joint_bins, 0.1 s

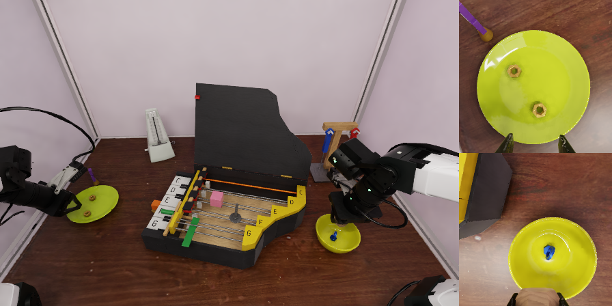R joints 32 69 52 -58 5 27, 213 -288 116, 27 5 -96, 7 -100 -4, 30. L joints 19 78 45 -31 20 40, 307 446 79, 49 -19 -85, -42 -91 -4, 39. Camera -163 -8 630, 78 -1 -62, -2 -100 -1

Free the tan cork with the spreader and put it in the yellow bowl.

126 130 127 128 127 127 0 128 128 128 127 128 128 101
